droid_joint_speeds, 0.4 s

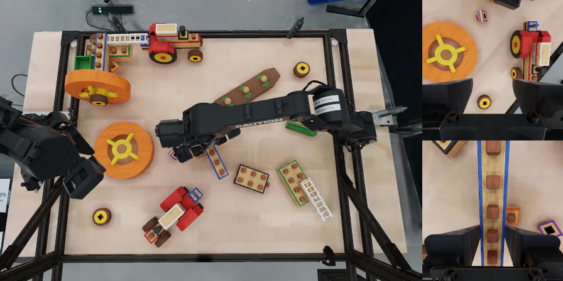R joints 5 133 114 -72 0 68, -34 -11 65, 1 -2 -100, -45 90 -2, 32. L joints -25 76 89 -85 -1 113, -108 224 279, -12 -29 -95, -72 -63 28, 51. Camera -172 -22 805, 20 0 -98, -1 -100 0

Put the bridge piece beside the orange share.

[0.00, 0.00, -0.05, 0.06, 0.00, 0.00, 1.00, 0.00, 0.00, 0.00, 0.00, 0.00, 0.00, 0.35]
